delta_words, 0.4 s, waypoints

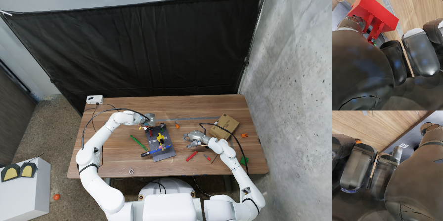R 128 1284 579, -37 93 -9, 32 4 -95, 43, tips -45 -139 233, -42 -191 235, -13 -144 130, 6 -146 130, 25 -150 123. L -153 1208 696, -31 86 42, 91 13 39, 20, tips -34 148 234, -36 178 234, -12 143 138, 9 144 134, 28 149 125. Camera 1391, -1 83 56, 100 2 0

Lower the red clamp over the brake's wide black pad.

R left 1 near 1 tipaway 0 open 3t500500500i500501500 L right 9 up 1 near 3 cw 9 tipleft 7 close 20t500499500i500499500r500500500l500500500
